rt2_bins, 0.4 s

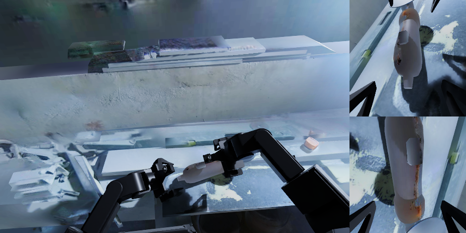R 489 -222 141, 37 20 -91, 91 13 40, 92. L 460 -43 114, 39 -79 -47, -91 -26 -32, 92. Camera 20 -23 782, 76 -5 -65, -10 -99 -4

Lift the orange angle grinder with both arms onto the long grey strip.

0 129 131 127 120 131 139 22 128 120 128 130 127 119 21
